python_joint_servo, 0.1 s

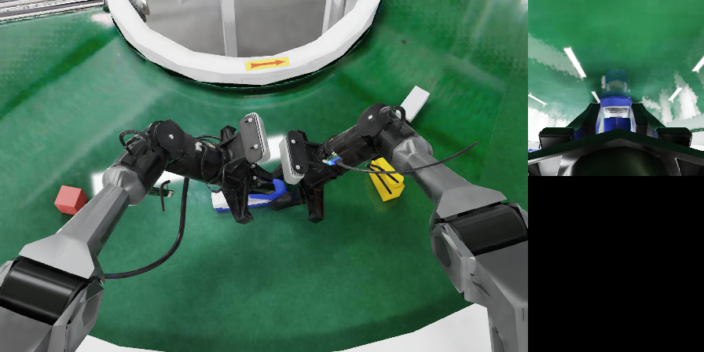R joints 10 139 -102 54 65 -109, 440 -51 15, -5 72 -70, -100 -7 1, 34. L joints -24 135 -106 -49 54 87, 437 -32 55, 7 -68 -73, 100 9 2, 5. Camera 35 6 829, 47 -4 -88, -9 -100 0
right.servo_j([0.172, 2.433, -1.779, 0.944, 1.128, -1.906])
right.gripper.move(0.034)
left.servo_j([-0.414, 2.353, -1.845, -0.849, 0.946, 1.513])
left.gripper.move(0.005)

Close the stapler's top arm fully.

right.servo_j([0.164, 2.433, -1.780, 0.939, 1.127, -1.907])
right.gripper.move(0.000)
left.servo_j([-0.391, 2.318, -1.828, -0.828, 0.986, 1.507])
